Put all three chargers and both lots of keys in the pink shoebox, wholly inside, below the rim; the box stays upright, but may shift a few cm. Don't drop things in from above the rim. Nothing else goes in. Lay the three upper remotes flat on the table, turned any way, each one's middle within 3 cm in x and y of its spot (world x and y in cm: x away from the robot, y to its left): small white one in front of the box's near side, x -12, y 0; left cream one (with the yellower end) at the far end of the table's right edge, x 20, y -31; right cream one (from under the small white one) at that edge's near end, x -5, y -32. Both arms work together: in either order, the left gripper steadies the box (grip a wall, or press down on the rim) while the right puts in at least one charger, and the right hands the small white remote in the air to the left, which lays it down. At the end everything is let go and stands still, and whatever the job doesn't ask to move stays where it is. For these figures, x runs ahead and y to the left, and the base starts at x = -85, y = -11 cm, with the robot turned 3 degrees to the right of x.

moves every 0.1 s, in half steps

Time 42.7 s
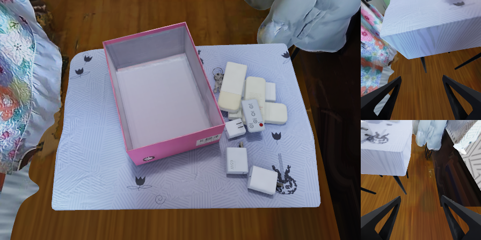C567 R585646231509560580599487498089e572619079 L448652235499564577599513491089e444619084 E500544

R498494494498502502500 L502492498 B500500498
R493486490496504504500 L502482496
R487472481494510506500 L504468492502502498500
R478460473493512510500 L507452490504504496500
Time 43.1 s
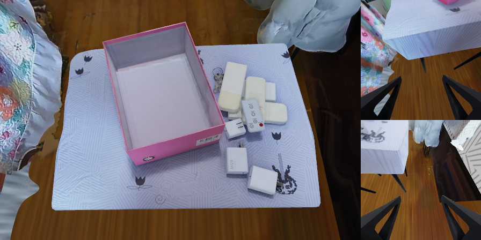C567 R586644227513564576599489493089e569619078 L449648234500564577599512490089e444618084 E500544

R468454468491514515500 L507446486504504496500
R472452466491514515500 L505446484502504496500
R472452466491514515500 L503446484502504496500
R474452465491514513500 L503444486504504498500
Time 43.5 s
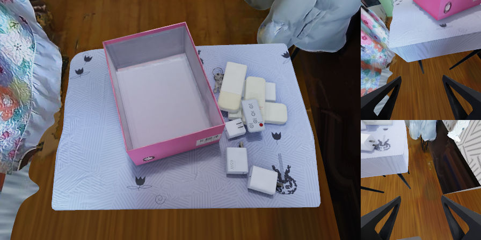C567 R580636221514569571598498483089e561618076 L451639231504563578599509487089e442618081 E500544

R478450461486506509500e712462490 L503438484504504498500
R487442453482502505500e745460502 L505436484504504496500
R491432440478498501500e753448514 L503438486504504496500
R480428429474492501500e754436522 L505440484502504496500
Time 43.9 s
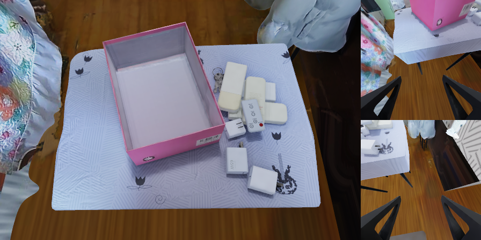C567 R579630218514571569598501480089e579615075 L453628228508562578598507484089e440616079 E500544

R467426420470488502500e734430525 L505442484502504496500
R465424410466484500500e707410514 L503440486504504496500
R469420406470480500500e681390504 L503440484504504498500
R475434421470484498500e632392500 L501458488
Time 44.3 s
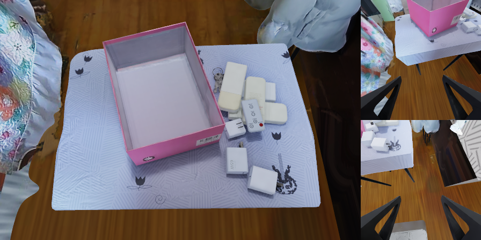C567 R574622210509578562599501484089e599607076 L454619226512560579598505481089e439612077 E500544

R478442425476482497500e608392494 L503452490502504498500e483434483
R485462451480490497500e560410495 L502462492e483434487
R490456467486494497500 L501456490502502498500
R484452467492490502500 L503446486500502498500
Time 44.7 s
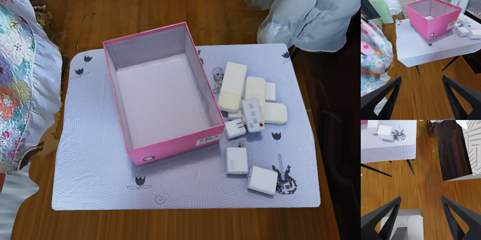C567 R571615201505584554600500492089e611592075 L454613224514560579598504480089e436602075 E500544

R483460475490494501500 L505456488
R493460476492494498500e512424491 L505452490504504498500e489428483
R491468486490500497500e490426495 L502466494e489418483
R485460477490496501500e500418492 L503460488500502498500e491414480
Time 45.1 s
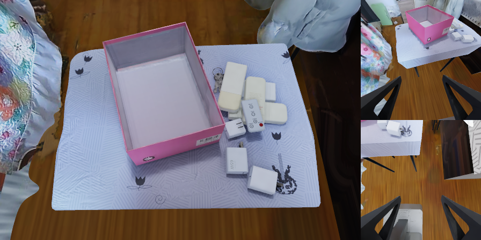C567 R569610196502586551600500496089e615581073 L455606222517558580597503478089e435593072 E500544

R489464487490500499500e490422497 L501468490e497414484
R487458479488498497500e502416496 L503454490502502498500e497414482
R484450471490492501500e514408495 L505442488502504498500e495412480
R485458477488496499500e504414496 L503456490e497414484
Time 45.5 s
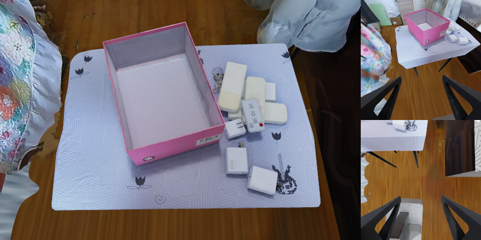C567 R566606192499589546600501500089e617572072 L456601221518558579597502477089e434584070 E500544

R493456480492496498500e504414498 L503456490502502498500e497414482
R491466488490500497500e486426499 L504466492e499414486
R485462481488498499500e496420498 L503460488500502498500e497414484
R487462483488498499500e494420500 L503462490500502498500e499414486
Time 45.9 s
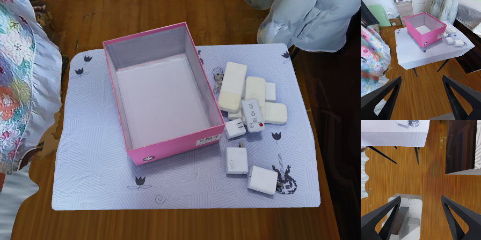C567 R565601187498592540600501503089e618560072 L457595219520557580597500475089e433572068 E500544

R491462486492500498500e490422501 L502462492e499414488
R496470496e486446501 L502472494e502436492
R496480500e488464503 L500484496e502456494
R490486501 L500488496
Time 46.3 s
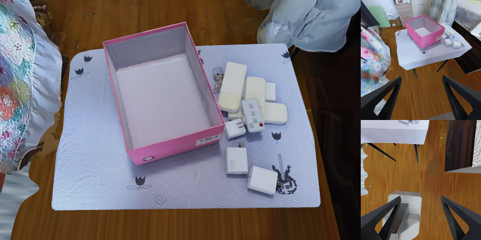C567 R565598185500593537600499503089e618551071 L457591218521557580597500475089e433564067 E500544

R494488504 L502490500
R496492504 L502494500
R496494504 L500494500
R494494504 L500494500
R494494502 L500494500
R494494502 L502494500
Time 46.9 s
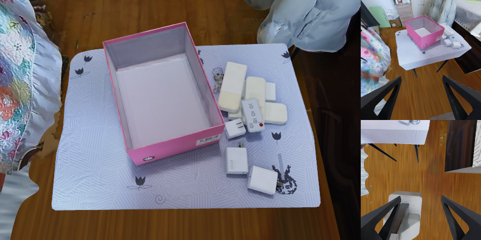C567 R564598185499593537600499503089e618551071 L457591218521557580597500475089e433563067 E500544

R496494502 L500496500
R496494502
R496494502 L500496498
R496494502 L500496498
R496494502 L500496500
R498496502 L500496500
R498496502 L500496500
R498496502 L500496500
R498496500 L500494500
R500496502 L500496500
R500496502
R498496500
R500496500 L500494500
R500496502 L500496500
R500496502
R500496502
R500496500 L500496500 B505500501
L500496500 B510500503
R500496500 L500496500 B515499504
R498496502 L500496500 B518499505
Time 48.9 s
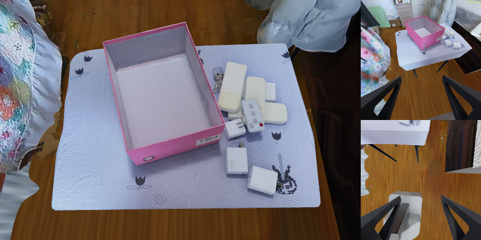C567 R564598187499593537600500503089e617551073 L457591220521557580597500475089e433563068 E500544

R500496502 B520499505
R500496500 B520499506
R500496500 B520499506
R500496500 B520499506
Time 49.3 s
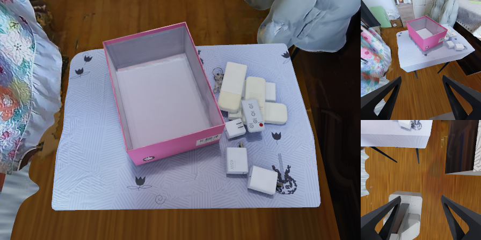C567 R563598193499593537600500504089e618551079 L455591224520557580597500476089e433563072 E500544

R500496500 B520499506
R500496500 B520499506
B520499505
R500496502 B519499505
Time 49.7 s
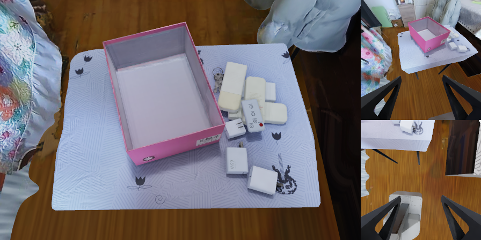C567 R562598199498593537600500506089e618551086 L454591228519557580597500477089e434563076 E500544

B519499505
B519499506
B520499506
B520499506
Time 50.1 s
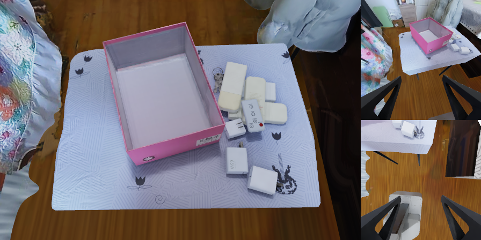C567 R561598204498593537600500507089e619551092 L453591232518557580598500478089e434563080 E500544

B520499506
B520499506
B520499506
B520499505
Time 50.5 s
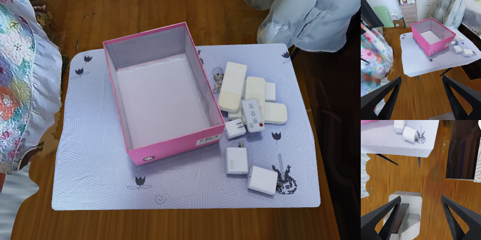C567 R560598210497593537600500508089e619551098 L451591237517557581598500480089e435563084 E500544

B520499505
B520499505
B520500506
B520500506
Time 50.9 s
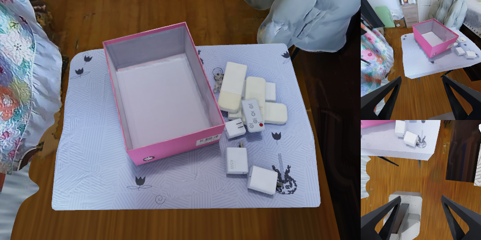C567 R559598215497593537600500509089e619551104 L450591241516557581598500481089e435563088 E500544

B520500506
B520500506
B520500505
B520500505
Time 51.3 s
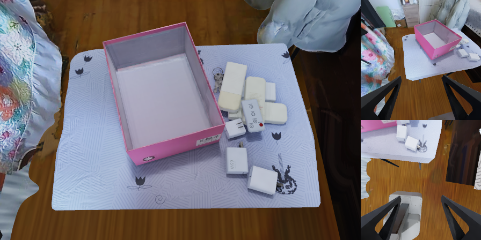C567 R558598221496593537599500511089e619551111 L449591245515557581598500482089e436563092 E500544

B519501506
B519501506
B519501506
B520501506
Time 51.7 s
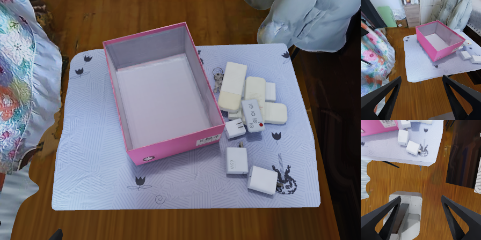C567 R556598226496593537599500512089e619551117 L447591249514557581599500483089e436563096 E500544

B520501505
B520501505
B520501505
B520500506
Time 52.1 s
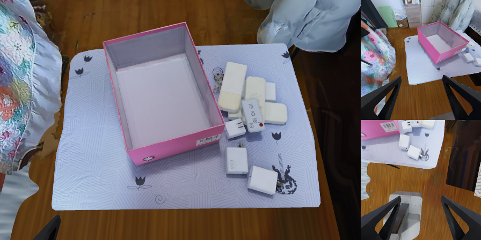C567 R555598231496593537599500513089e619551122 L445591253513557581599500484089e436563099 E500544

B520500506
B520500506
B520501505
B520501505
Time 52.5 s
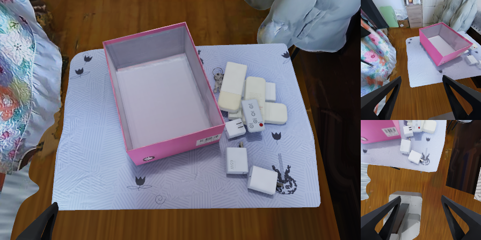C567 R554598237495593537599500514089e619551129 L444591257512557582599500486089e437563104 E500544

B520501506
B520501506
B520501506
B520501506
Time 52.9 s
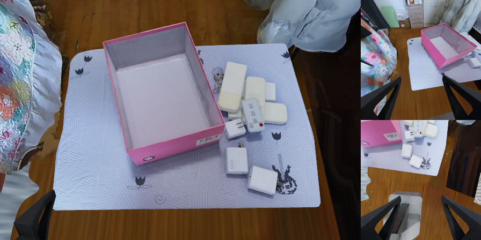C567 R552598242495593537599500515089e619551135 L442591261511557582599500487089e437563108 E500544

B520501505
B520501505
B520500506
B520500506
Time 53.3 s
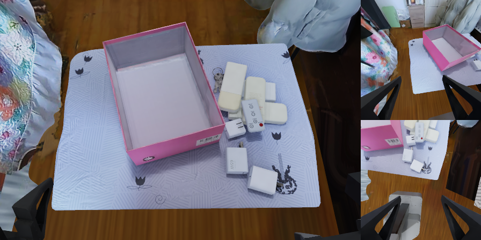C567 R550598248494593537599500517089e619551142 L440591265510557582599500488089e437563112 E500544

B520500506
B520501505
B520501505
B520501505
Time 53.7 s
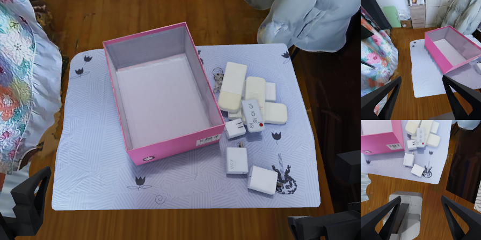C567 R549598252494593537598500518089e619551147 L438591269509557582599500489089e437563115 E500544

B520501506
B520501506
B520501506
B520500506
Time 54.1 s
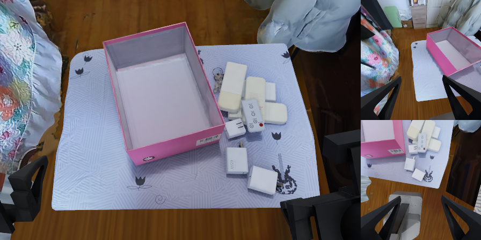C567 R547598258493593537598500519089e618551154 L436591273508557582600500491089e437563120 E500544

B520500506
B520500505
B520501505
B520501506
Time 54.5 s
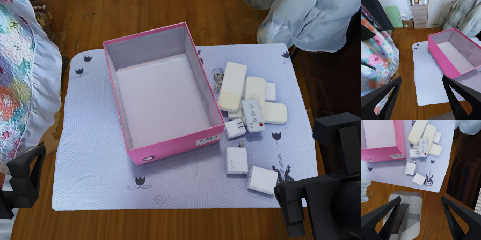C567 R545598264493593537598500520089e618551160 L434591277507557582600500492089e437563124 E500544

B520501506
B520501506
B520500506
B520500505
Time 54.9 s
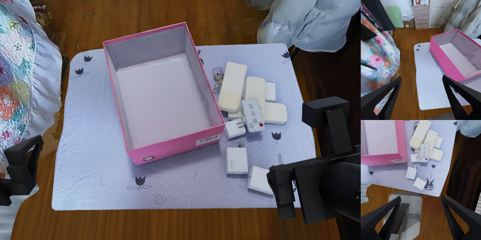C567 R543598269492593537598500521089e617551166 L432591281506557582600500493089e436563128 E500544

B520500505
B520501505
B520501506
B520501506
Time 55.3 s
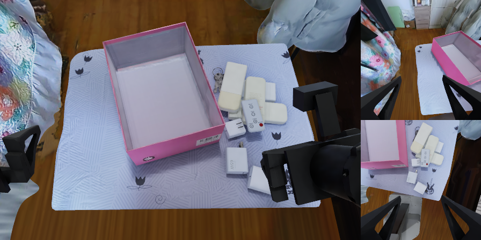C567 R542598273492593536597500522089e616551172 L431591285505557582600500494089e436563131 E500544

B520501506
B520500506
B520500505
B520500505
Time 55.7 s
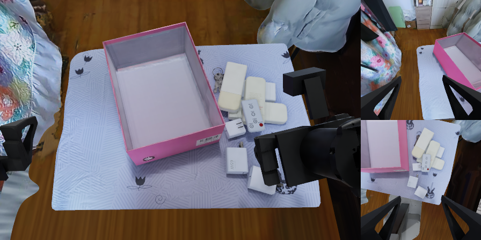C567 R540598279491593536597500524089e616551178 L428591288504557582600500495089e436563135 E500544

B515501504
B510501502
B506501501
hold
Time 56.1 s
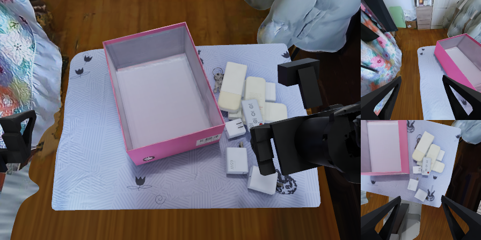C567 R539597282491593536597500524089e615551182 L427591291503557582600500496089e436563138 E500544

hold
hold
hold
R500500498500496500481 L508500501500500498460
R501504496502492502481 L518502503498498498460
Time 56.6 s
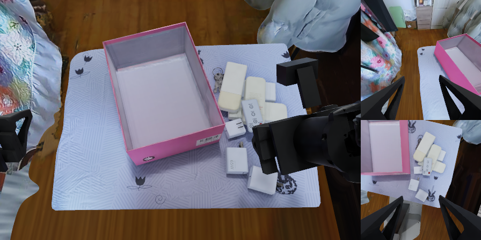C567 R538598282489593536597501526074e617550183 L428591291503557582600500496064e437563138 E500544

R505510497506484503491e571444538 L539508506496492499471
R511516496510480502500e591426551 L557514509492488499491
R516522499514470504500e601410555 L571514513493488495500
R524526502517464505500e595406550 L568512515495488495500
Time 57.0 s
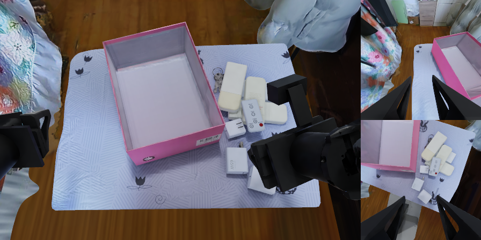C567 R535602279479590538592504540069e628541189 L438595293497561580600499504044e448565141 E500544

R525530498519462507500e586408542 L563514512492486497500
R525532496519460507500e572418534 L565516510492486499500
R524534492515460505500e552434527 L569514513492486497500
R527530498514466502500 L571514513492488497500e557496525
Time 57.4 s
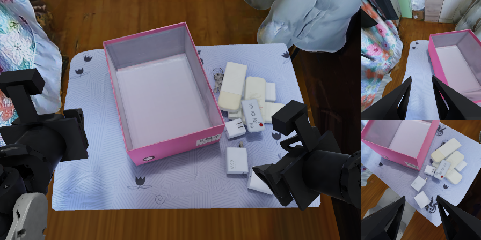C567 R537609276464584540578504562069e640529194 L449599294490565576599499513044e461565144 E500544

R518526499510466502500 L568514515492486497500e547496526
R510512504504480499500e508482513 L541506511496494497500e512498516
R510514504505480497500 L535508510496492497500
R502508498504486501500e505490509 L517506505496494501500e500498510
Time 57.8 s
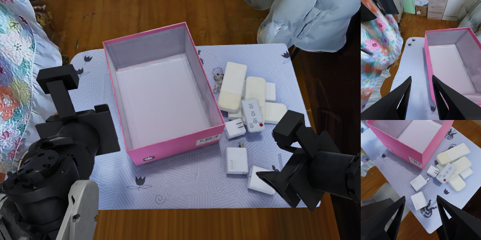C567 R538613276455582536564502577069e642525197 L459602296485568572598499521044e467565148 E500544

R506502501e503492505 L515500505e481500507
R507510495498486498500 L527500506498498498500
R507510497499486496500e502490511 L503502505498494502500e490500511
R509502508e501492508 L510500504e476500508
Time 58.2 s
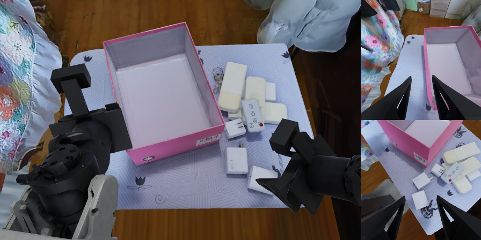C567 R539616275453583531558502581069e643524199 L464603296485570570597498523044e467566150 E500544

R504504503502488498500 L521500507498498500500
R503510496500482498500 L513504506497494504500
R508506503500490498500e501492508 L517502505e490498511
R508510503501486496500 L521498505500498498500e480500511
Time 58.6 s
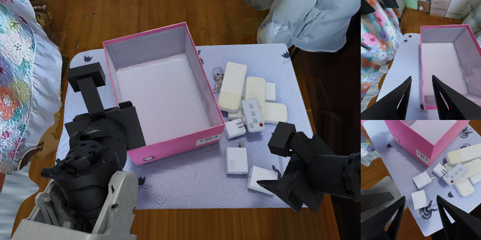C567 R539618274452583527551501586069e642523201 L468604297484571569597498525044e466566151 E500544

R503516492501478496500 L505498505500498502500
R505516497501480496500 L497500506498496502500
R504506503500488498500 L508498503
R503504505500490498500 L506496503e474500508
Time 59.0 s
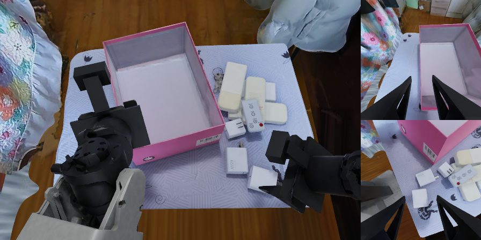C567 R540621273451585521540501592069e642523203 L469604297482571568596499527044e464566152 E500544

R502508500500486498500 L500496502e465500506
R503510496500484498500 L493496503
R504506499500490498500 L488496502
R502502502502492500500 L498496502
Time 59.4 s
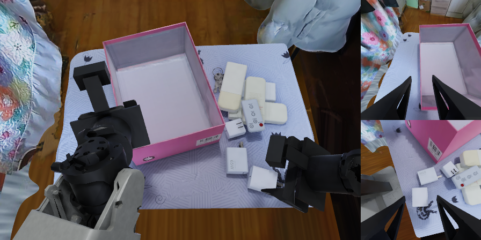C567 R541623272450585516532500595069e642523205 L468604297482571568596499526044e460566153 E500544

R502504500500490500500 Le483498503
R502504498500494498500 Le483498503
L498496502
R498496502 L496498499
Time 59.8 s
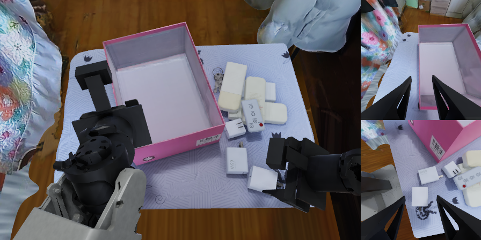C567 R541624272450585515529500596069e641523206 L469604297483571568596498526044e459567154 E500544

R498496502
R498496502
R498496500
R500496500
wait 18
R500506500 L500504500
R498514498498500498500 L500512502500498502500
R499532496497500495500 L500524502
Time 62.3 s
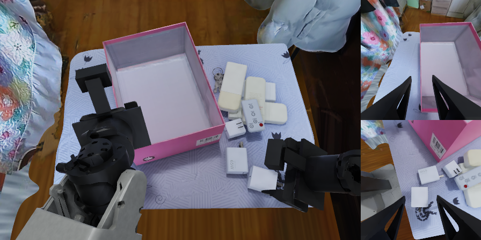C567 R541626272451586515528500596069e641523206 L468606297481571568596499527044e459567154 E500544

R495542495497500493500 L504532503
R496540497 L504528503
R494532497 L504522503
R498520502 L504512503
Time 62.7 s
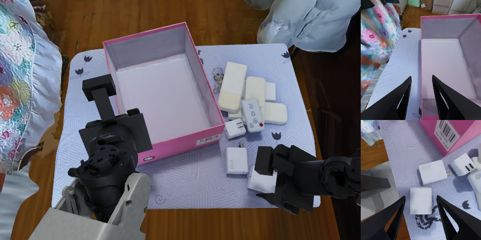C567 R541634271453587514528500596069e637528206 L468612297480571567596500528044e458567154 E500544

R500510500 L504506503
R498502500500500500460 L504498503500500500460
R498500500500500500460 L506494503500500500460
R498498498500500500460 L505494505502500500471e491498505
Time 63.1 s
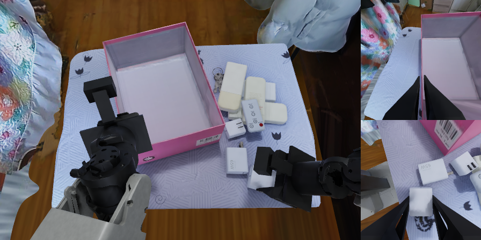C567 R541635272454587514528500596047e637528206 L468614297480571567596500529006e458567154 E500544

R500498498500500500460 L504494503502500500491e489498504
R500498498500500500460 L504494503
R500498498500500500460 L502494502
R500480498 L502494502
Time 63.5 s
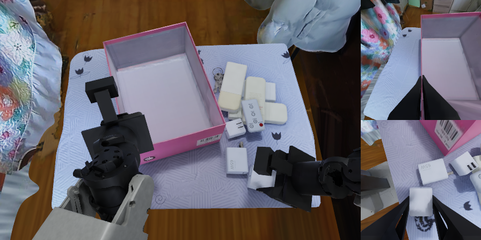C567 R541635271454587514528500596047e637528206 L468614297479571567596501529002e457567155 E500544

R500464500 L502494502
R496452499501500504490 L502494502
R504456501501502506490 L500494502
R506462503501502506490 L502494502
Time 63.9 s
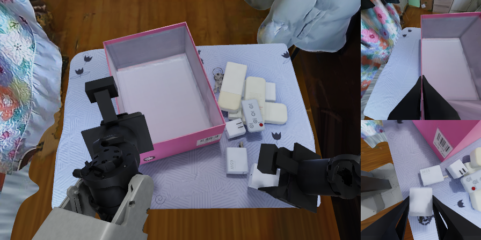C567 R540628271451586514528500596047e639525206 L468614297479571568596501529002e457567155 E500544

R502470498 L502496502
R501480496 L502496502
R498480500499500504490 L502494502
R500480502 L502494502
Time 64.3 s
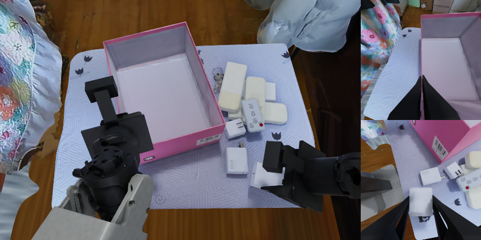C567 R540625271450585515528500596047e641523206 L468614298480571568596501529002e457567155 E500544

R502478500501500504490 L502496500
R500478498 L502496500
R500480498 L502496500
R498484500
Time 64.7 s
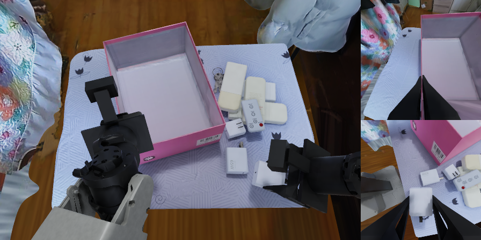C567 R540622271449584515528500596047e643521205 L468614298480571568596501529002e457567155 E500544

R498488500
R500492500
R500494500 L500496500
R500494500
R500494500
R500494500
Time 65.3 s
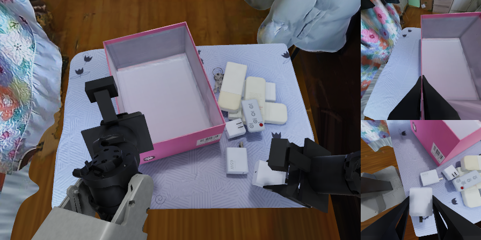C567 R540621271448584515528500596047e643521205 L468614298480571568596501529002e457567155 E500544

R500494500
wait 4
R495494503500500502490
R491490507
R481480515501500506490
R472472522503500509490
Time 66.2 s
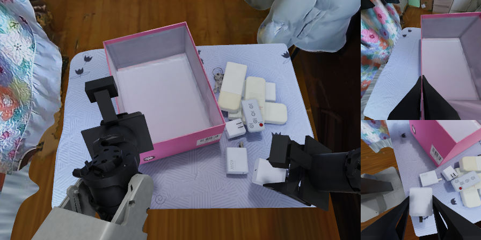C567 R539619272447584515528501596047e643521206 L468614298480571568596500529002e457567155 E500544

R462460534505500509490
R451454539504498511490
R445450538502498511490
R449452540502498511490
